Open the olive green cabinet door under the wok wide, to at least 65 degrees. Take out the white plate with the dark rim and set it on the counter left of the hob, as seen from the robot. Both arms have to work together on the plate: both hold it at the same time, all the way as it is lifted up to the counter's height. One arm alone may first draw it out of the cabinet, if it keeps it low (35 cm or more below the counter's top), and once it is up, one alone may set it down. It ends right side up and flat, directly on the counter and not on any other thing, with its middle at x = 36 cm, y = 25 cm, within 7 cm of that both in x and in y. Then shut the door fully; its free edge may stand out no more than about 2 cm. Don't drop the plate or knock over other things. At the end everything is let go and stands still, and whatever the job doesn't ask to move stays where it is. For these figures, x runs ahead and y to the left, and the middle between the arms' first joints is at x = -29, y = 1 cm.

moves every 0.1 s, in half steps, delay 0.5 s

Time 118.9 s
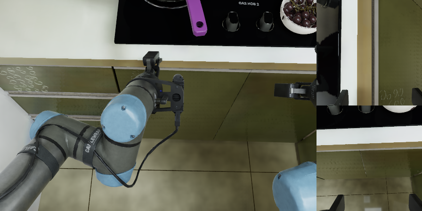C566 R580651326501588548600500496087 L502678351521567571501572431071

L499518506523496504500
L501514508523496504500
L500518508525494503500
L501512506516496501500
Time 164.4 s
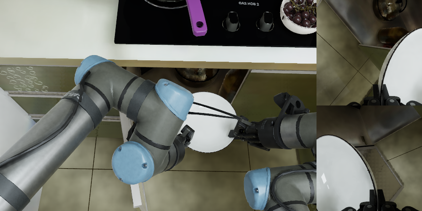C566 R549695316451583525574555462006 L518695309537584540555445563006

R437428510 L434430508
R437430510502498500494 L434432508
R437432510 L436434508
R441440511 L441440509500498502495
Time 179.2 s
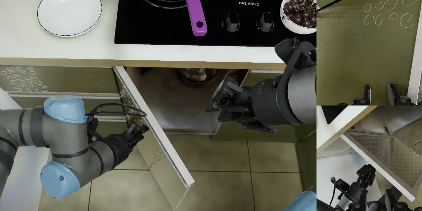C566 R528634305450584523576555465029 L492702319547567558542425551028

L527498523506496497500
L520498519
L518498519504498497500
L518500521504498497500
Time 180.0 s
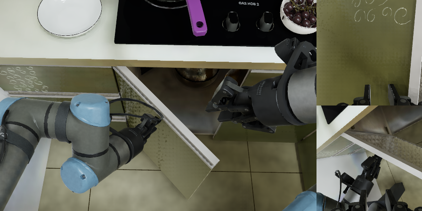C566 R528634305450584523576555465029 L500703326548563562538422550028

L518498521
L516498521504498497500
L515498524506498497500
L516500530506498497500
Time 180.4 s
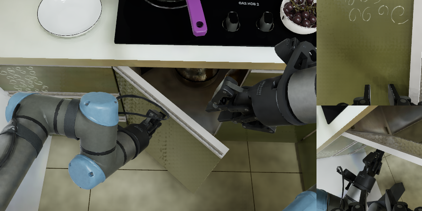C566 R528634305450584523576555465029 L504703330548560564536420548028

L518500529506496497500
L518500531506498497500
L518500531506498497500
L514498532504498497500
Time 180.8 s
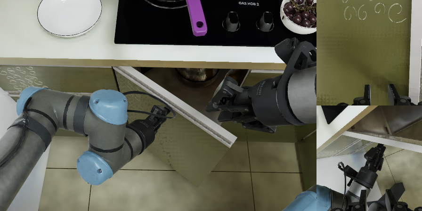C566 R528634305450584523576555465029 L507703334548557566534418546028

L514500532504496497500
L512500532506496497500
L513500534506496497500
L512498532506498497500
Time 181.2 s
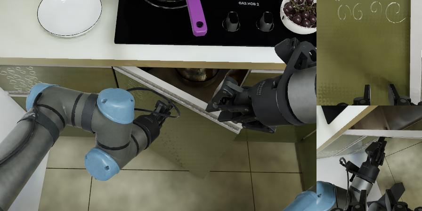C566 R528634305450584523576555465029 L511703339548554568532416544028

L512498532506498497500
L512500532506498497500
L510500533506496497500
L508498533506496497500
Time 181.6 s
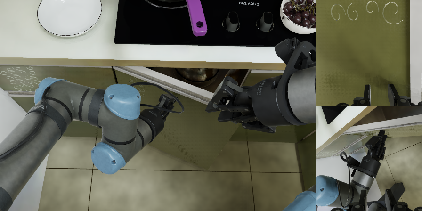C566 R528634305450584523576555465029 L513704345548552571529414543028

L506498531506496497500
L506498531
L506500529504498497500
L505500526
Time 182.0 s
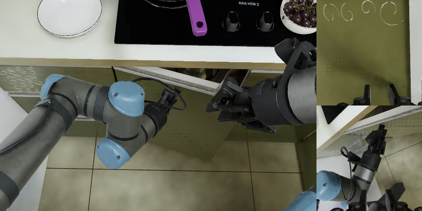C566 R528634305450584523576555465029 L515704350548549573527413541028

L502500522504498497500
L502498520
L500498520504498497500
L499500518
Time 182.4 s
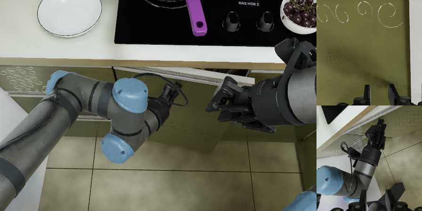C566 R528634305450584523576555465029 L516704355547546575525411539028

L499498516
L500500510
L500498510502498500500
L500500508
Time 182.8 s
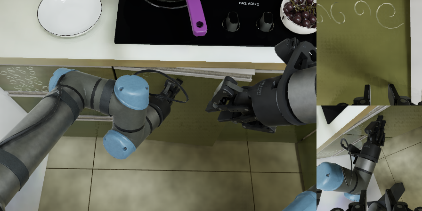C566 R528634305450584523576555465029 L517704359548544576523410538028

L500498508
L499500504
L499498504
hold
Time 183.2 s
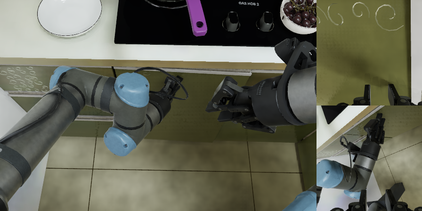C566 R528634305450584523576555465029 L517704361547543577522410537028

L500498502
L499494496
L499490492
L496482480
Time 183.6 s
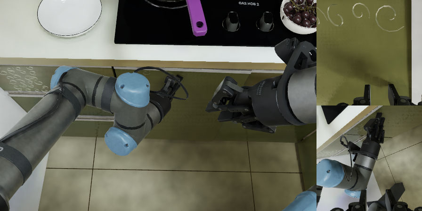C566 R528634305450584523576555465029 L517704361547543577522410537028

L494478471
L495470460
L494466458
L495468460
L494472467
L498486480
L500494490
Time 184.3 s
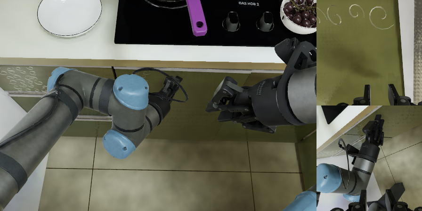C566 R528634305450584523576555465029 L516700357547543577522410536028

hold
hold
hold
hold
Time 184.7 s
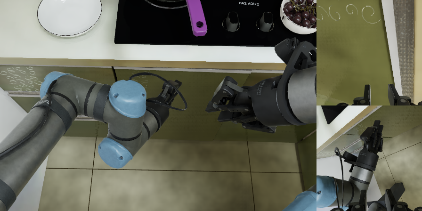C566 R528634305450584523576555465029 L515695351547543577522410536028

hold
hold
hold
hold
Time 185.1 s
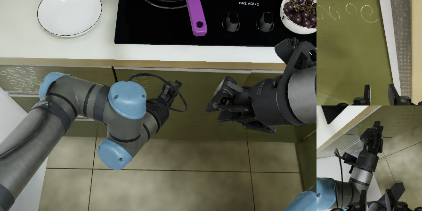C566 R528634305450584523576555465029 L516695351547543577522410536028

hold
hold
hold
hold
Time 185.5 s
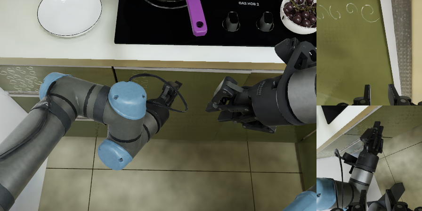C566 R528634305450584523576555465029 L516695351547543577522410537028

hold
hold
hold
hold
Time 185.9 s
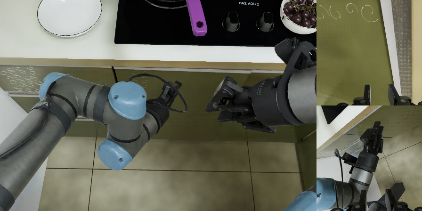C566 R528634305450584523576555465029 L516695351547543577522410537028

done
